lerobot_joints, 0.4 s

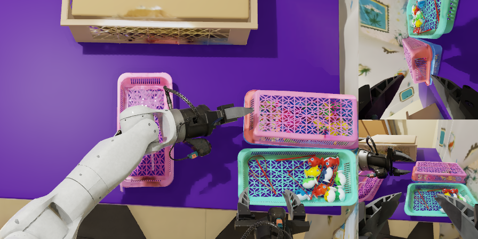R joints -149 -77 93 -131 10 16 0, 255 -209 142, 80 11 -59, 13 -99 -1, 79. L joints 71 -83 -48 -54 97 -32 14, 442 -139 84, 37 -87 -32, -1 34 -94, 62. Camera 133 -36 1343, 21 3 -98, 15 -99 0
{"right_j1.pos": -148.8, "right_j2.pos": -77.3, "right_j3.pos": 92.9, "right_j4.pos": -130.8, "right_j5.pos": 9.5, "right_j6.pos": 16.4, "right_j7.pos": 0.0, "right_grip.pos": 100, "left_j1.pos": 70.6, "left_j2.pos": -83.1, "left_j3.pos": -48.5, "left_j4.pos": -54.4, "left_j5.pos": 96.6, "left_j6.pos": -31.7, "left_j7.pos": 14.4, "left_grip.pos": 79}

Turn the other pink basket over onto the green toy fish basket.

{"right_j1.pos": -148.8, "right_j2.pos": -77.3, "right_j3.pos": 92.9, "right_j4.pos": -130.8, "right_j5.pos": 9.5, "right_j6.pos": 16.4, "right_j7.pos": 0.0, "right_grip.pos": 100, "left_j1.pos": 77.0, "left_j2.pos": -73.0, "left_j3.pos": -54.5, "left_j4.pos": -76.6, "left_j5.pos": 89.7, "left_j6.pos": -38.2, "left_j7.pos": -3.4, "left_grip.pos": 80}
